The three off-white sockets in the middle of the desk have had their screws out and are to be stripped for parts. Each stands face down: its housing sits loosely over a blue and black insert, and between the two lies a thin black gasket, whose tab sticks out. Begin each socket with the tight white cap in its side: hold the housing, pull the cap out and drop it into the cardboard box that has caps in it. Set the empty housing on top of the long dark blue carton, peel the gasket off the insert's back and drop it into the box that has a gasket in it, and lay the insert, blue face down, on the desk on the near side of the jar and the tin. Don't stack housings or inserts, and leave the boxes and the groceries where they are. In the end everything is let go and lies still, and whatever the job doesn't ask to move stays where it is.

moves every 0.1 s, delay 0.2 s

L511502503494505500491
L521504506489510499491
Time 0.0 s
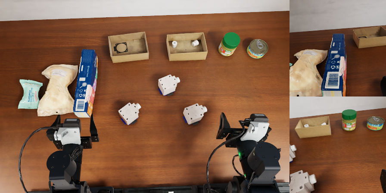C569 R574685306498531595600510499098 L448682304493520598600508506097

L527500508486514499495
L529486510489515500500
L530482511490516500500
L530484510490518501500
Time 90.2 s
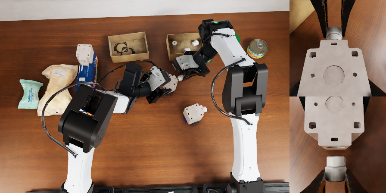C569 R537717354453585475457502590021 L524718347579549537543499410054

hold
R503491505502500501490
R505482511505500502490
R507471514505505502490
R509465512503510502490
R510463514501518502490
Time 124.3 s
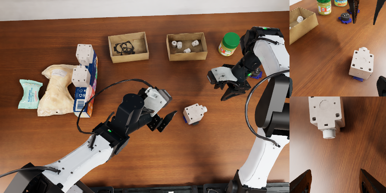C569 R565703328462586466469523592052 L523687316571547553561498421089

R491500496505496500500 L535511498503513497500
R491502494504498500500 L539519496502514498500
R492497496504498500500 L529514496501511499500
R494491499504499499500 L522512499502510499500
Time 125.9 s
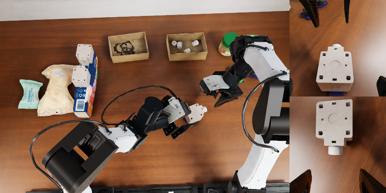C569 R561705325464587467463519591052 L539705313583544535540498408089

L506499505
L506498505
L506498506
L506498506
L505498505
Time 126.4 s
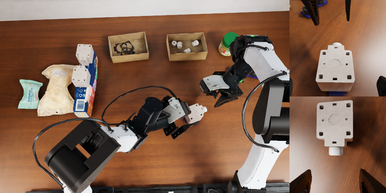C569 R561705325463587467463519591052 L539706313583544535540498408089

L503498503
L501499502
hold
hold
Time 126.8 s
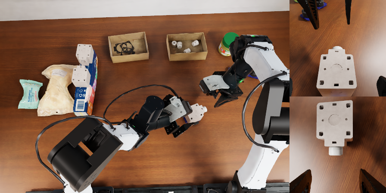C569 R561705325463587467463519591052 L540705314584543534538498408089

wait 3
R498509496 L505508501
R495517493 L509515502
R493522490 L511522501
R492521487 L510522501
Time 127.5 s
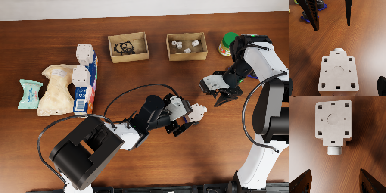C569 R561707326463588469464517591052 L542707316584542535539499408089

R492517489 L510517499
R493515490 L509513499
R494513490 L508511499
R494512491 L507510500
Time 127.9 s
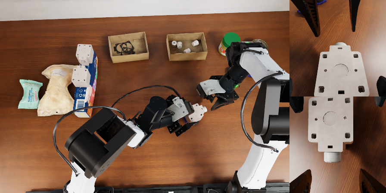C569 R559712324463587468464518591052 L544713317584542534538499407089

R494511491 L506510499
R495509492 L505507498
R495510492 L505507498
R495511492 L506507498
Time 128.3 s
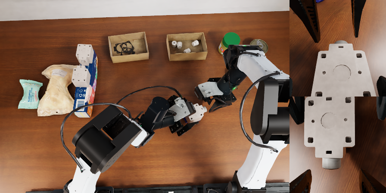C569 R558714323463587468464518591052 L545716318584542534538500407089

R496510492 L505507498
R497508492 L503506497
R497507493 L502503497
R497507493 L502502497
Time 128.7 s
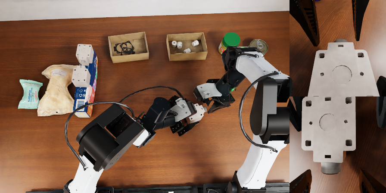C569 R558715322463587468464518591052 L546717318584542534538500407089

R497507493 L502502497
R498505494 L502502497
R499503496 L502502498
R500502498 L501502499
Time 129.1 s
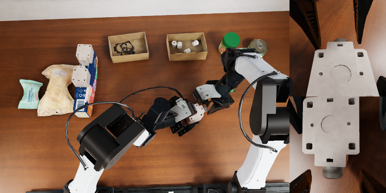C569 R557716321463587467463519591052 L547717318584542534538500407089

hold
hold
hold
hold
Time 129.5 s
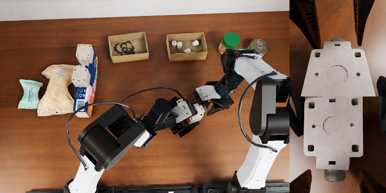C569 R557716321463587467464519591052 L547718317584543534539499408089

hold
hold
R500501500500499499460 L500500499500501500460
R500500500500499499460 L500500499500501500460
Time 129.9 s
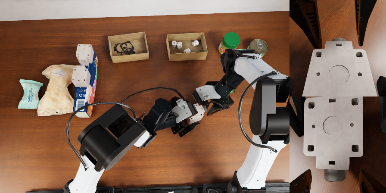C569 R557717321463587467464519591052 L547718318583543535539499408089

R500500500501500500479 L500500499500501500472
R501500500500500500489 L499500500500500500486
R501500500500500499489 L499500501500500501486
R501500500500500499489 L499500501500500501487
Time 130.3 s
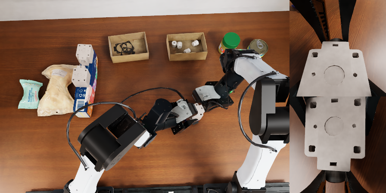C569 R557717321463587467463519591021 L547718317584543534538499408054

R503500501
R505500501
R508500502
R510500504
R511500504
R512500505
R515500506
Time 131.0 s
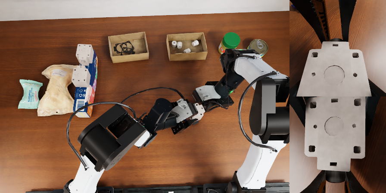C569 R557717321463587467464519591021 L548718317584543534538498408054

R515500506
R514500506
R514500506502498498490
R514499506502498497490
